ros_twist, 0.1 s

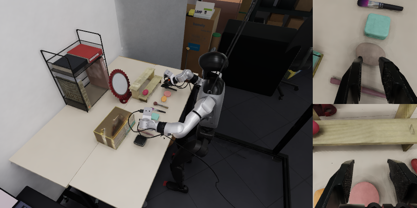R 345 -174 84, 80 -6 -60, -7 -100 0, 47. L 306 190 67, 16 -69 -71, -97 -24 1, 23. Camera -14 859 974, 26 -65 -71, -93 -37 0

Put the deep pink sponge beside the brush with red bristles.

right_twist: {linear: {x: 0.055, y: 0.145, z: 0.042}, angular: {x: 0.03, y: -0.12, z: -0.04}}
right_gripper: {position: 0.048}
left_twist: {linear: {x: 0.000, y: 0.000, z: 0.000}, angular: {x: 0.00, y: 0.00, z: 0.00}}
left_gripper: {position: 0.023}
